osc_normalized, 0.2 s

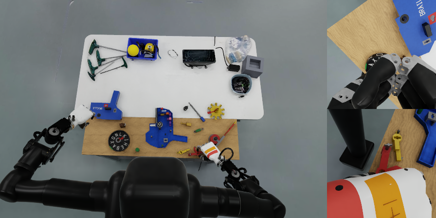R 209 -229 29, -14 63 -76, 93 35 12, 20, tips -40 129 184, -44 173 202, -46 125 145, -65 132 133, -87 137 128. L 339 372 187, -10 -18 -98, 87 -50 0, 21, tips 36 109 196, 39 166 208, 41 119 149, 61 124 139, 84 127 136. Camera 79 -25 1306, 29 1 -96, 4 -100 0

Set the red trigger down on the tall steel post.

[0.096, 0.138, 0.127, -0.001, 0.003, -0.003, 1.00, 0.000, 0.000, 0.000, 0.000, 0.000, 0.000, 0.000, 0.000, 0.000, 0.000, 0.000, 0.000, 0.000, 0.000, 0.000, 0.000, 0.000, 0.000, 0.000, 0.000, 0.000, 0.46, 0.000, 0.000, 0.000, 0.000, 0.000, 0.000, 0.000, 0.000, 0.000, 0.000, 0.000, 0.000, 0.000, 0.000, 0.000]
